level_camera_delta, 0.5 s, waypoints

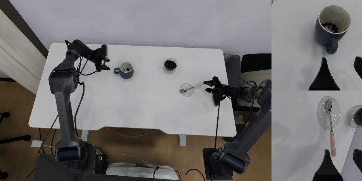R 410 926 410, -51 69 51, -42 -72 56, 44. L -165 893 534, 59 81 3, 8 -2 -100, 51. Camera 1011, 0 92 38, 100 0 0

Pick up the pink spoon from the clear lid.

R473541528500500500501 L500500500500500500499
